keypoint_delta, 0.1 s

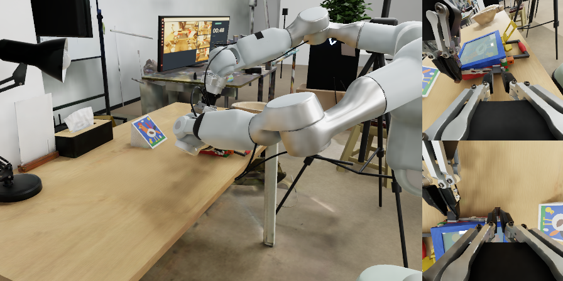R -59 433 1208, -33 93 -15, -88 -25 40, 11. L 22 449 1168, 24 50 83, 88 24 -41, 17. Camera 484, 0 33 94, 100 0 0

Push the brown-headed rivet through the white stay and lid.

R503500507490498507510504498 L499501498487496507510503495
